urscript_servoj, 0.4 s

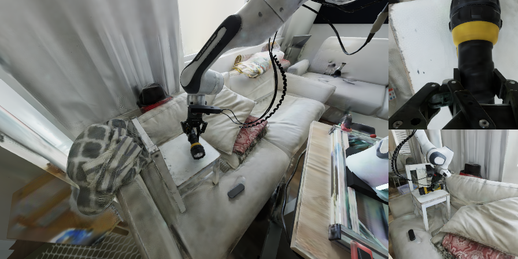R joints -3 54 11 -92 26 131 16, 609 173 352, -22 47 -85, 55 78 29, 43. Camera 320 486 827, 48 -54 -69, -78 -62 -6
servoj([-0.0558, 0.9471, 0.1969, -1.5988, 0.4486, 2.2792, 0.2732])
rq_move(130)

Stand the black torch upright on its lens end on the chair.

servoj([-0.0637, 0.7717, 0.2770, -1.8492, 0.4388, 2.5635, -0.0290])
rq_move(244)
